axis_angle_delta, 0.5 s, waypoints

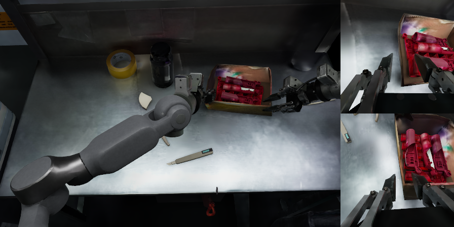R 625 -290 75, 18 62 -76, 98 -16 10, 33. L 697 -103 62, 68 -40 -61, -28 -91 29, 42. Camera 152 3 851, 49 3 -87, 2 -100 -3

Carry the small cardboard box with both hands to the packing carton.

right position: 0.4 1.4 -1.6; rotation: 0.82 -0.06 -0.57 0.2; gripper: 3.2
left position: 2.3 -1.0 -2.1; rotation: 0.90 -0.11 0.42 0.4; gripper: 4.1
